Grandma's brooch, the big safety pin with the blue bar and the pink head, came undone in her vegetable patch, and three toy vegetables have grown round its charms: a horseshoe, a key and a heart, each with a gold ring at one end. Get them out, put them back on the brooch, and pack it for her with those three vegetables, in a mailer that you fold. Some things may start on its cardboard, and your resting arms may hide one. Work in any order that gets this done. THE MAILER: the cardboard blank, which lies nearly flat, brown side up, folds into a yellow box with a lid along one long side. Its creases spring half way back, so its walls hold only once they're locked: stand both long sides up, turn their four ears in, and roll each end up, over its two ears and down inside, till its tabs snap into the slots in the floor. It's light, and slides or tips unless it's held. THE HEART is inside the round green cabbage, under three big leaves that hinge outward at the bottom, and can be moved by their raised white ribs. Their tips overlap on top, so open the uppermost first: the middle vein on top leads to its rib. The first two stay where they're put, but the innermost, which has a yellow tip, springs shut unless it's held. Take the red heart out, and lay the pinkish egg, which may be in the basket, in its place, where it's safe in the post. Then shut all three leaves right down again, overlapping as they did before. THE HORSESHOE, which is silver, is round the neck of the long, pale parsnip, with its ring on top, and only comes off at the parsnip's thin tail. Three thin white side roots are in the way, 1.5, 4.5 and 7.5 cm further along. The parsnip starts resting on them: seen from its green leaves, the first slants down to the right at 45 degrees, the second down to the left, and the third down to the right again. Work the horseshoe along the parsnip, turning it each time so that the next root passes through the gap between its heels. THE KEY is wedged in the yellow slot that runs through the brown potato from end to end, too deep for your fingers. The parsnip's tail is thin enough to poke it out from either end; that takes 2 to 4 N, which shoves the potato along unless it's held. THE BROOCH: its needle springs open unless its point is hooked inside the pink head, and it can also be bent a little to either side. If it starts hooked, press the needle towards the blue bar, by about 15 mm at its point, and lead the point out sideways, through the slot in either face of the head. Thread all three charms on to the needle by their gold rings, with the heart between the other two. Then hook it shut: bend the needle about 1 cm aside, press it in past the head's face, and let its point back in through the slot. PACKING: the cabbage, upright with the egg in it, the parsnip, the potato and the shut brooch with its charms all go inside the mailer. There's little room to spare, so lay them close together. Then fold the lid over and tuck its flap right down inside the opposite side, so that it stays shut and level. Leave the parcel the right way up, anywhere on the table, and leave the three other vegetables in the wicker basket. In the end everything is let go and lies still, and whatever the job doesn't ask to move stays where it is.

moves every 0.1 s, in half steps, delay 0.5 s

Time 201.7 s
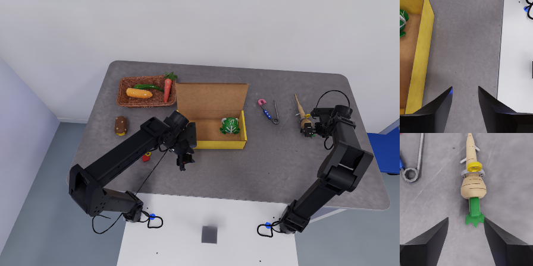C560 R634721386503588547600498498050 L502704339550586496504494400035

R499512508502494508500 L508500496502508496500
R497510508502494506500 L508500496502506498500
R492506506504494506500 L506500498
R490504505502496506500 L502502498
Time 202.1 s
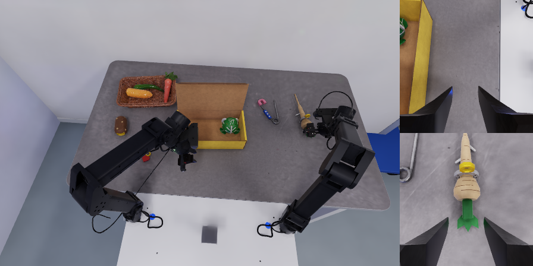C560 R637723388502588547600498500050 L504704339551586496499496400035

R488504503502496508500
R488506501502496508500
R488506501500496508500
R486506503500496508500
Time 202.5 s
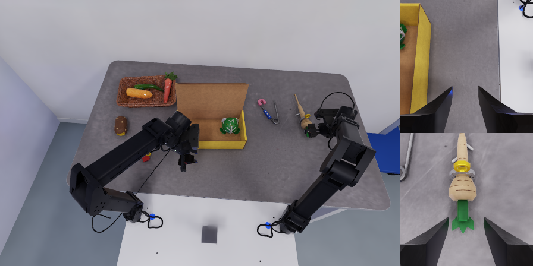C560 R639724388501588548600498501050 L505704338552585496496498400035

R486506501500496508500
R486506501500496508500
R486506501500496508500
R486506501500496508500
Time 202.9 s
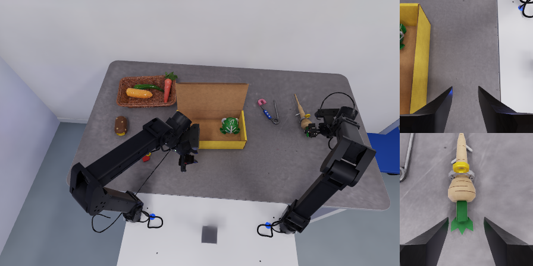C560 R639724388501588548600498501050 L505704338552585496495498400035

R486506501500496508500
R486506501500496508500
R490504501500496506500
R494504500
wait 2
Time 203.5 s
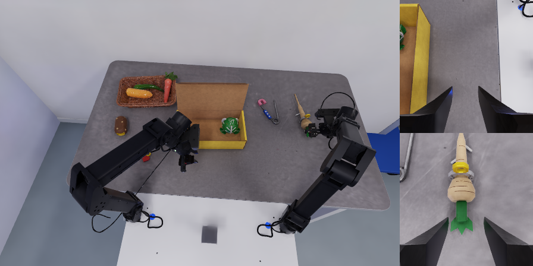C560 R639724389501588548600499501050 L505704338552585496495498400035

hold
R497514510
R497524518
R497522518
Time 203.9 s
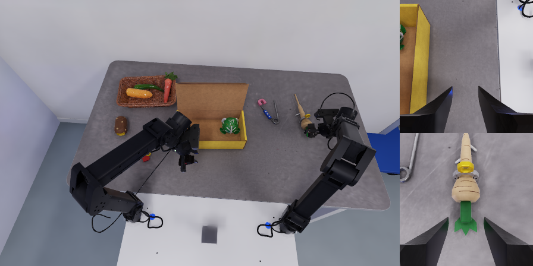C560 R638725389498588548600501503050 L505704338552585496495498400035

R499514518
R501512516
R499514516
R501512514
R501512512
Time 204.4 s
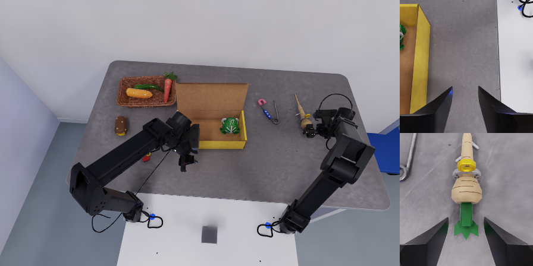C560 R637729390496588548600502504050 L505704338552585496495498400035

R500508508
R500508508
R501510510
R502508508
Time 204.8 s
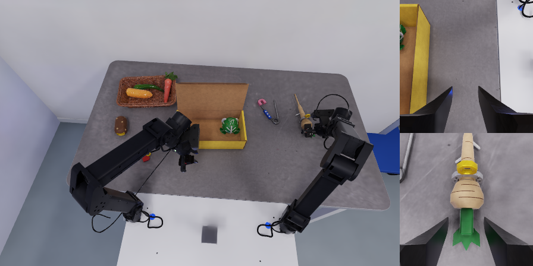C560 R637731392496588548600502504050 L505704338552585496495498400035

R502504504500504498460
R502500504500504498460
R500500502500502498465
R500500502500500498482
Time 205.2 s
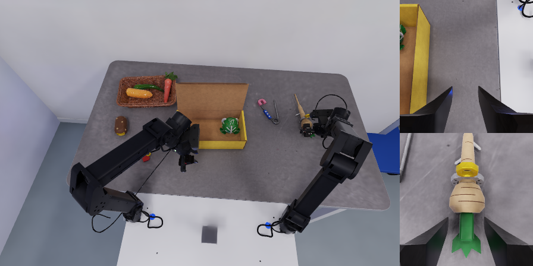C560 R637733394496587548600502504050 L505704338552585496495498400035

R500500502500500498482
R500500500500502498482
hold
hold
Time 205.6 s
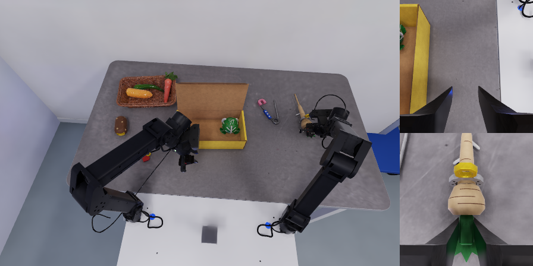C560 R637733394497587548600502503019 L505704338552585496495498400035

hold
hold
hold
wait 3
R498470496500498500490
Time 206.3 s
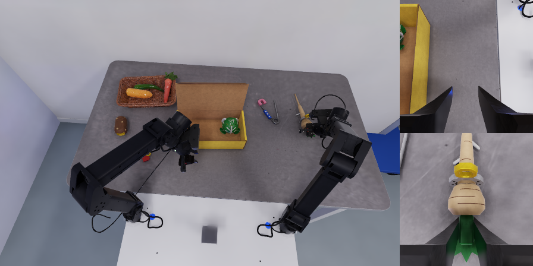C560 R637733394497587548600502503019 L505704338552585496495498400035

R494442492498496502490
R489418491498496504490
R494440498
R479454481500492506490
R464458462497488510490
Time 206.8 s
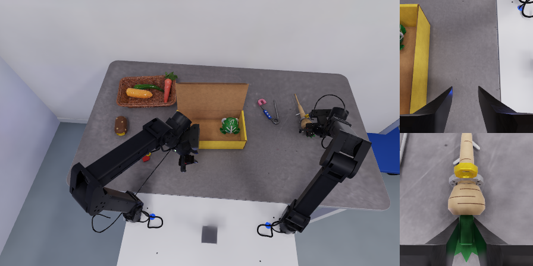C560 R637733394498588548600501502019 L505704338552585496495498400035

R455444453497486512490
R468460472501490510490
R466470468499490510490
R459468458497488510490
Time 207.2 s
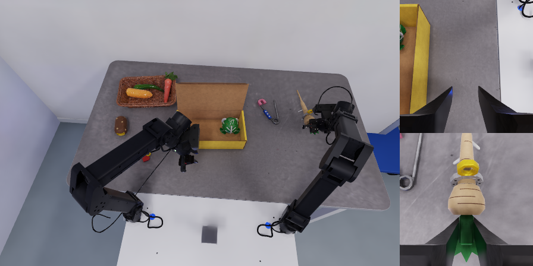C560 R636723392497589546600502503019 L505704338552585496495498400035

R449456449497484512490
R462468468501488510490
R460472466499488512490
R453470459499488512490
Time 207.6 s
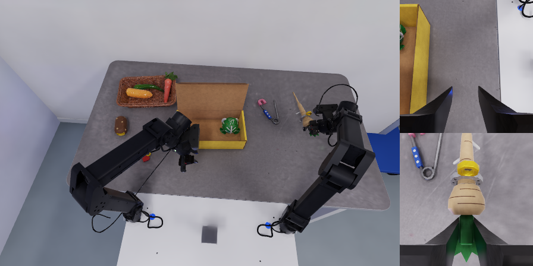C560 R630717385491590542599507508019 L505704338552585496495498400035

R443460449499486514490
R458470469501488512490
R450478471501484510490
R440482466501480510490
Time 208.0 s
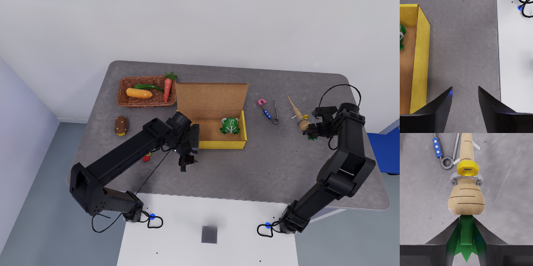C560 R623712377485591538598511514019 L505704338552585496495498400035

R427476456501478512490
R448482473503484510490
R446486475503482510490
R436490472503478510490
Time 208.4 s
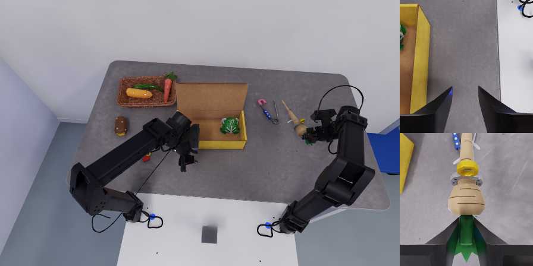C560 R616708369478592534597516519019 L505704338552585496495498400035

R422488463503472512490
R444488477505480510490
R444488477507480510490
R434488472507474510490
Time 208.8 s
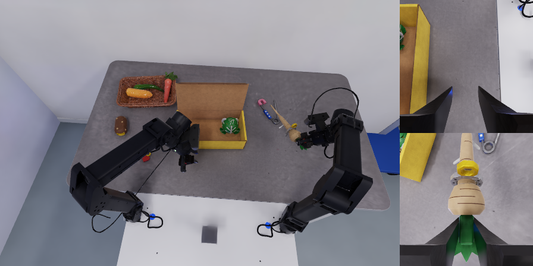C560 R606706362472592529594519528019 L505704338552585496495498400035

R426486469507470510490
R426490467507468512490
R424492465509466511490
R436492474509472511490
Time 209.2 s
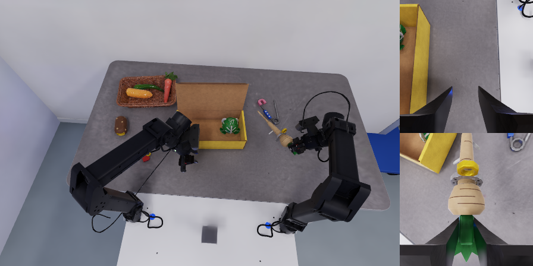C560 R596706356467591525589522540019 L505704338552585496495498400035

R437496478511470511490
R429504478513464511490
R421510481515460511490
R421512487517458513490
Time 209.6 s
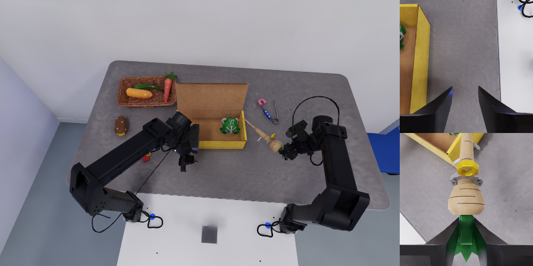C560 R584706350461590520580522556019 L505704338552585496495498400035

R423516493519460513490
R424518495519460515490
R426518495519460515490
R424520495519458517490
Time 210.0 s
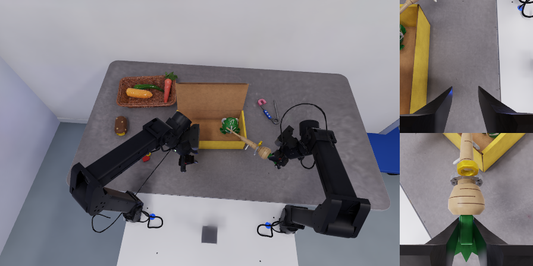C560 R573708344455588515566521572019 L505704338552585496495498400035

R432516494517464515490 L530506500
R440510496515470515490 L558512498500502500500
R448504495513474515490 L570514502
R462500496509482513490 L550506505
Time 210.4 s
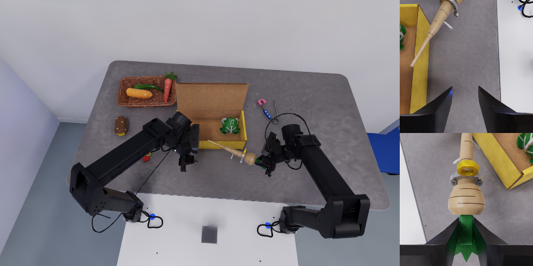C560 R560714341449586510545516588019 L505704338552585496495498400035

R468502496507484514490 L542504505
R468504496507486512490 L538504506
R468504494505486512490 L536506506
R472500496505488512490 L530504504
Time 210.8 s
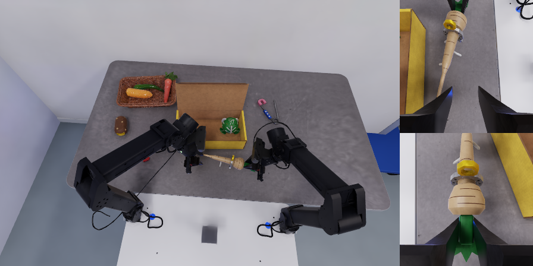C560 R550719339444583507525509596019 L512706337552585493492497400035

R476500498503490512490 L526502504
R478496495503490512490 L522500505
R480494495503490512490 L518500507
R480494495503490512490 L518500505
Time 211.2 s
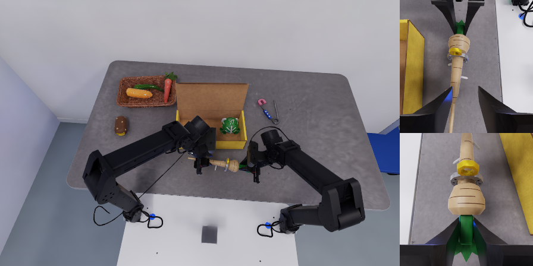C560 R545722338442581505517506598019 L520708337552585494492498400035

R480496495501492510490 L518502505
R480496495501492510490 L518502505
R484492495501494510490 L512500505
R488490497501496510490 L506498506
